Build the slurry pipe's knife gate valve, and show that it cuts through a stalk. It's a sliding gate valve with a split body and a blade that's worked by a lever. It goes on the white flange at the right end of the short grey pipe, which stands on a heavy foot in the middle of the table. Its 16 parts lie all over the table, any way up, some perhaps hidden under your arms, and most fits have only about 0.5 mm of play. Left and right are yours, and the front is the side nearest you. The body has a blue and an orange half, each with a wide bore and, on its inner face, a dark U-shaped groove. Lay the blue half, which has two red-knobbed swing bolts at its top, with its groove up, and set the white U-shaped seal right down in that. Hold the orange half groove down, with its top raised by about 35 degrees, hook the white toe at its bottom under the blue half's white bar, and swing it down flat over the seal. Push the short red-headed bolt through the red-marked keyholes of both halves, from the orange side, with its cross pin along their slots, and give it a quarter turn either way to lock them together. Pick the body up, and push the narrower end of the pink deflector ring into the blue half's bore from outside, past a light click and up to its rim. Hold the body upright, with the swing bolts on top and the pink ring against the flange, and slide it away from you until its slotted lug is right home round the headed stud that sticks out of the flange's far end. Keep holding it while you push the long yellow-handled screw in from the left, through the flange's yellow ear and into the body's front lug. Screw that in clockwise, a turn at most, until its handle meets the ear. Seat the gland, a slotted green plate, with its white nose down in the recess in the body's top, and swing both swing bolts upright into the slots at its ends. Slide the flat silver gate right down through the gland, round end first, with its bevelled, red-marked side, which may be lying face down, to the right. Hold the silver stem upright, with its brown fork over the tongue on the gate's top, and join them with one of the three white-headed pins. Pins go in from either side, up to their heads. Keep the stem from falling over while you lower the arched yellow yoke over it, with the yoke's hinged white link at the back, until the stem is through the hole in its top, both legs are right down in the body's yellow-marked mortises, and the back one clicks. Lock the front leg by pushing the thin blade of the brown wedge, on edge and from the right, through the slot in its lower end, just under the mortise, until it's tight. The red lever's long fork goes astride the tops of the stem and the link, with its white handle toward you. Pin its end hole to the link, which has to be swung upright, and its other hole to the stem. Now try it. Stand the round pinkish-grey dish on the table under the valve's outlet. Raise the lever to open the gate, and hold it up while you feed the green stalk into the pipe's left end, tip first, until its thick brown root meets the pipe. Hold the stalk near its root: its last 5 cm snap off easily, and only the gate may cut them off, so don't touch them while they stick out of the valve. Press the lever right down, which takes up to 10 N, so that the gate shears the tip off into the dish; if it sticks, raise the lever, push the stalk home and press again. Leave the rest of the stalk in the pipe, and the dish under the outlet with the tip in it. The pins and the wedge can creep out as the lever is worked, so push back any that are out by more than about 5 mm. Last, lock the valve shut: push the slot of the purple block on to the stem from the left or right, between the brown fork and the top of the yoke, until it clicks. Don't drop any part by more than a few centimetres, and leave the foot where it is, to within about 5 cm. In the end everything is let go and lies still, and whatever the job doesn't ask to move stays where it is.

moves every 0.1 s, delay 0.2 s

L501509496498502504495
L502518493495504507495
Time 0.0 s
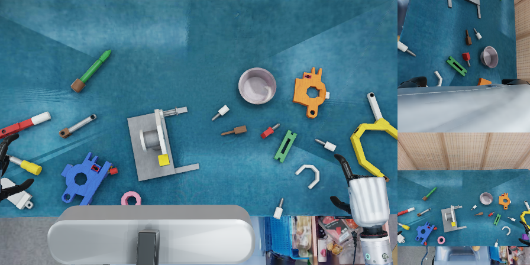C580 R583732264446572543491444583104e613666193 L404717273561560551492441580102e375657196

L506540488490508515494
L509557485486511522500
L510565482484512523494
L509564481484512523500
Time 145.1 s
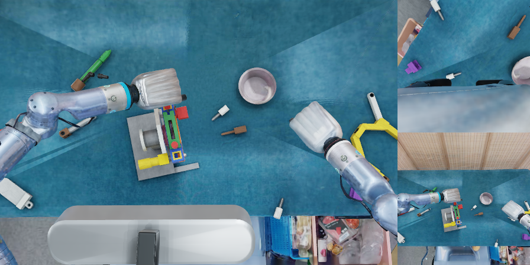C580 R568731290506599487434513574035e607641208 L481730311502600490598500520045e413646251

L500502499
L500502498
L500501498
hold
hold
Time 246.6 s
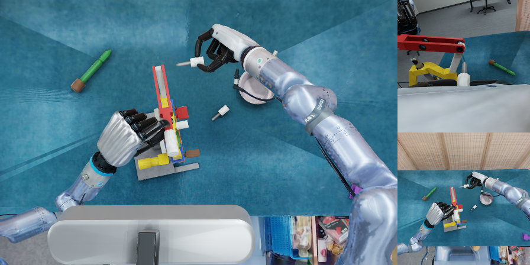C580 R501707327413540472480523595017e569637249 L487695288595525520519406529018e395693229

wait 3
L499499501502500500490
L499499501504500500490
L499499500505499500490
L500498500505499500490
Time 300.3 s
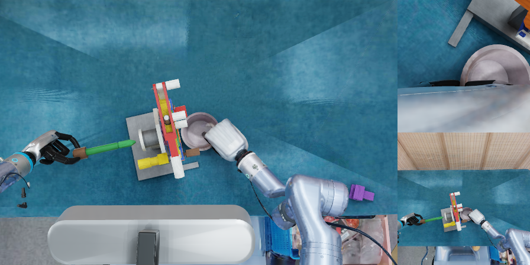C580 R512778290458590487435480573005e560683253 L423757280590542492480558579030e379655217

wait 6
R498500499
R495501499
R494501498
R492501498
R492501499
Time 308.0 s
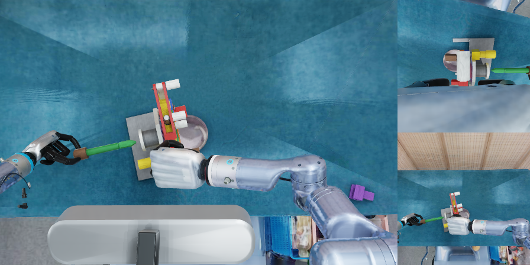C580 R490708272499599513402501479041e551613234 L423757280591542492480559578030e379656217

R500507502
R499507502
R500508501
R500505502
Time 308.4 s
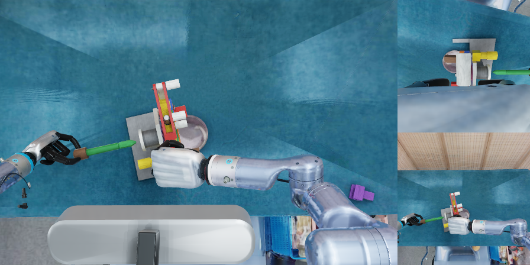C580 R490712272499599513402502479041e550616237 L423757280591542492480559578030e379656217

R500504502
R500505502
R500507502
R500507502
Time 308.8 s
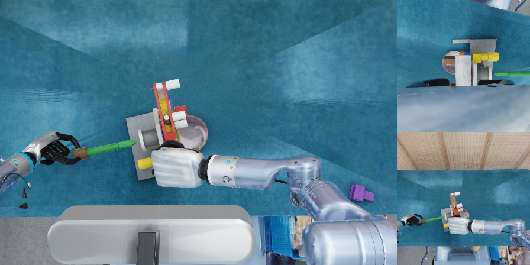C580 R490715272499599513402502479041e550617239 L423757280591542492480559578030e379656217

R500503501500500500460
R500500501500500500460
R499499502500500500483
R500499502500500500485
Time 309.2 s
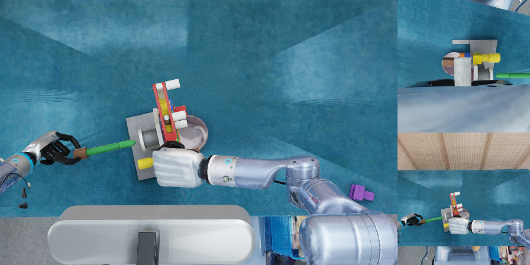C580 R490717272499599512402502479021e550619240 L423757280591542492480559578030e379656217

R500500501501500500485
R500500501501500500485
hold
hold
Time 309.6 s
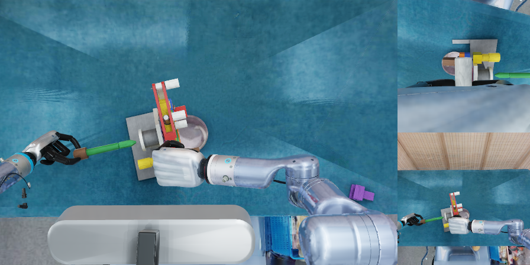C580 R490717273499599513402502479021e550619240 L423757280591542492480559578030e379656217

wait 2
R500497500498500500490
R500494499496499500490
R501492499497499500490
R502492499497499500490
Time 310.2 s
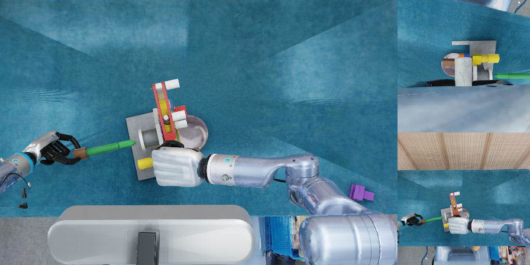C580 R490716272499600510402501479021e550619240 L423757280591542492480559578030e379656217

R501494499
R500494501498500500490
R499492499496500499490
R500491500496499499490
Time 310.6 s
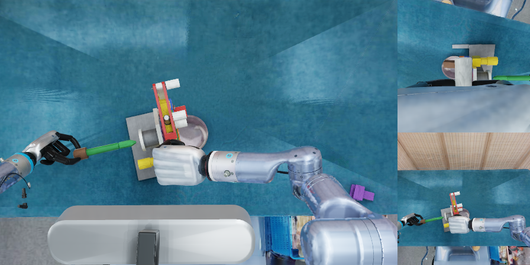C580 R490714272499600505402500478021e550618239 L423757280591542492480559578030e379656217

R500492500497499499490
R500494501498500500490
R500493500497500500490
R500492500496500499490
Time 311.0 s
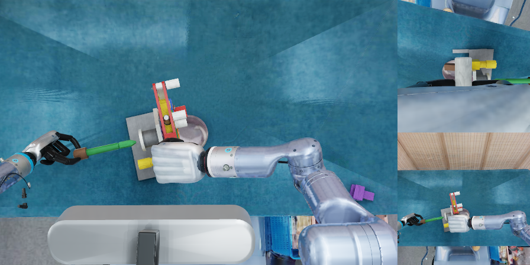C580 R490712271501600499402500478021e549616237 L423757280591542492480559578030e379656217

R500491500496499499490
R500492500496499499490
R500494501
R499494501498499500490
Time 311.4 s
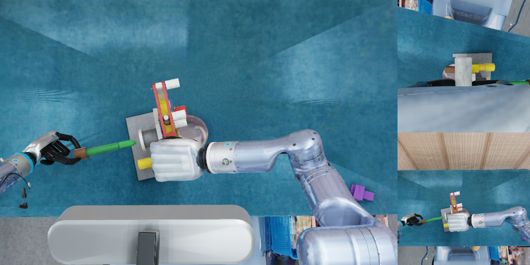C580 R490709271502600492402500478021e548616237 L423757280591542492480559578030e379656217

R500493500496500499490
R500492500496500499490
R500492500496499499490
R500494500
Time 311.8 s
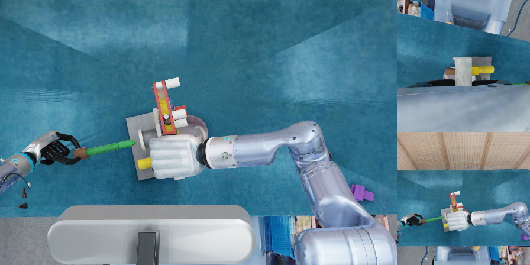C580 R491706271503599487402500479022e547615236 L423757280591542492480559578030e379656217

R499494501498499500490
R499493500496500499490
R500492501496500499490
R500493500496499499490
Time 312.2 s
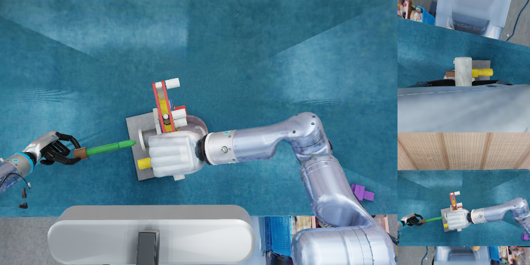C580 R490704271504598481402500478022e546616236 L423757280591542492480559578030e379656217

R500495500497499499490
R500495501497499499490
R500493501496500499490
R500493501496500499490
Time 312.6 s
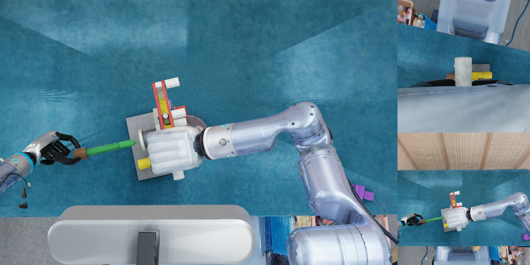C580 R490701271506597476402500478022e545616237 L423757280591542492480559578030e379656217

R500493501496499499490
R500495500
R500495500497500500490
R500494500495500499490
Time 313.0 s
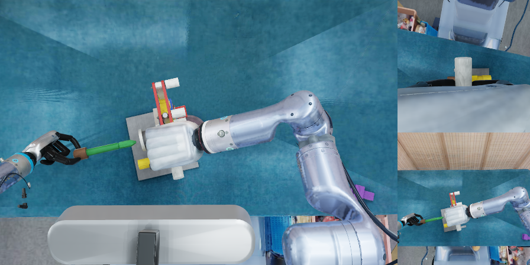C580 R490699271507595470403500478022e544617238 L423757280591542492480559578030e379656217

R500493501496500499490
R500493501496499499490
R500495501497500499490
R500495501497500499490
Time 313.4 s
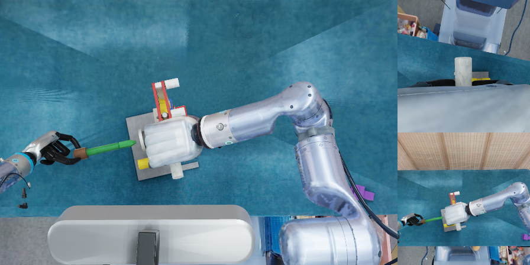C580 R490696271508593464402500478022e544618239 L423757280591542492480559578030e379656217

R500494500496499499490
R500493501496499499490
R500493501495499499490
R500495500497499500490
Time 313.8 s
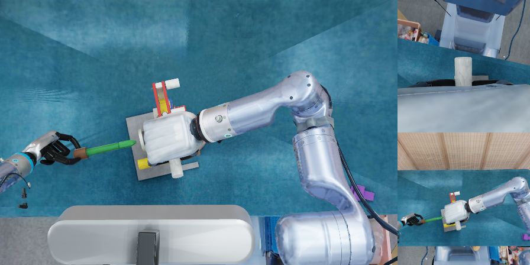C580 R490693272509591459402500478022e543620241 L423757280591542492480559578030e379656217

hold
hold
hold
hold
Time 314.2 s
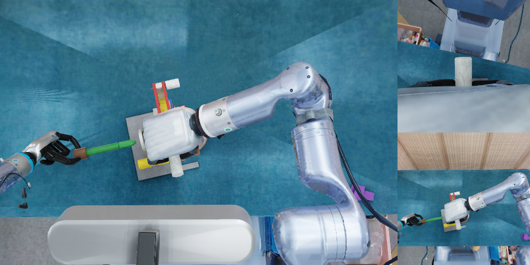C580 R490692272510589456403500478022e543622242 L423757280591542492480559578030e379656217

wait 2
L502500501
L504500501
L505500501501501500490
L504499501
L505499501501500499490
L505500501
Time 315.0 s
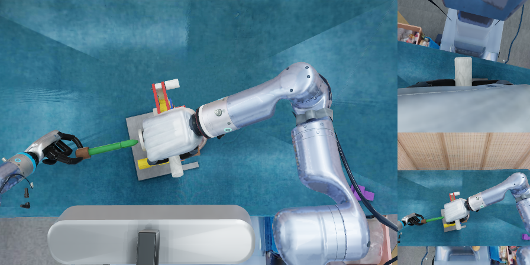C580 R490692272510589456403500477022e543622242 L425757281591541493480558579030e380655218

L502500500
hold
hold
hold
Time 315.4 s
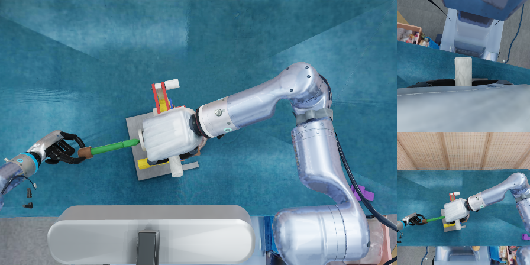C580 R490692272510589456403500477022e543622242 L426757281591540493481558579030e380655219

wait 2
L501500500
L501500501
L504501501
L506501502
L506500501
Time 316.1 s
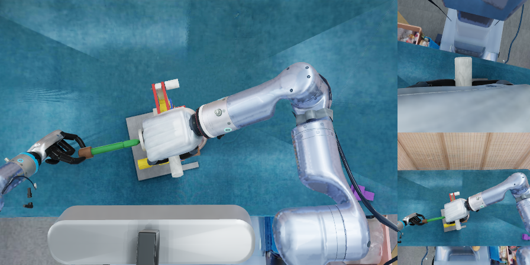C580 R490692272510589456403500477022e543622242 L426757281591540493480558579030e380654219

L506500501
L507500501
L507500501
L507501500
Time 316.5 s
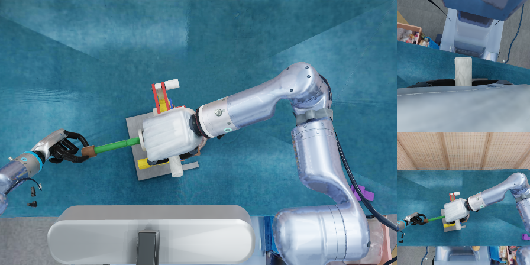C580 R490692272510589456403500477022e543622242 L429757282592540494480558579030e382653222

L508501500
L507501501
L507500501
L508500501
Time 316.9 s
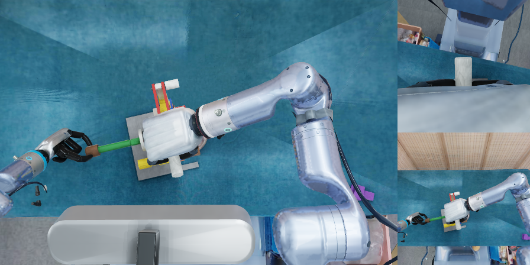C580 R490692272510589456403500477022e543622242 L431757282591541493480558579030e381655222

L507500501
L508500501
L509501501
L508501501
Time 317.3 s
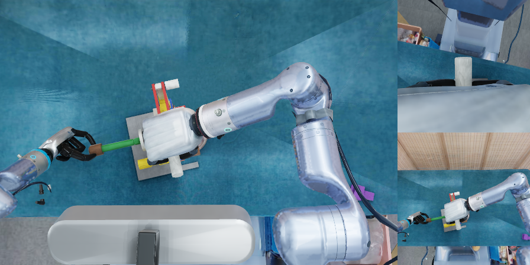C580 R490692272510589456403500477022e543622242 L433757283591541493480558579030e381657221

L507500501
L508500501
L507500501
L507500501
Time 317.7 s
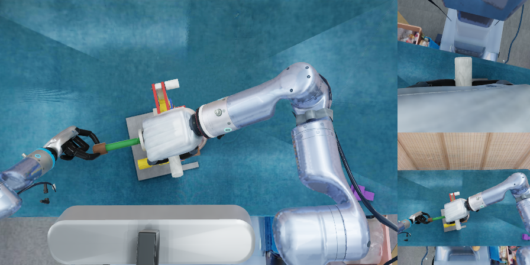C580 R490692272510589456403500477022e543622242 L436757283591541493480558579030e381659222

L508500501
L508501501
L508501501
L509500501
